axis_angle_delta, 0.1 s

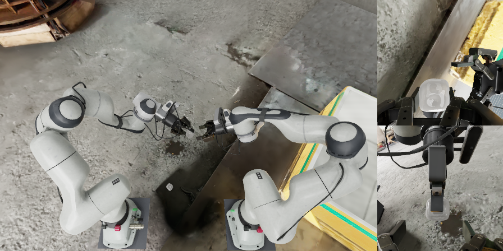R 413 -71 230, 0 87 -49, 92 -19 -34, 88. L 422 -27 217, -34 -81 -47, 18 -55 81, 46. Camera -121 -23 1302, 48 0 -88, 1 -100 0

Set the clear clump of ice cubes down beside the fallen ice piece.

right position: 0.6 2.1 -0.7; rotation: 0.82 -0.02 -0.57 1.7
left position: 0.0 0.0 0.0; rotation: -0.67 0.68 -0.30 0.2; gripper: 0.7
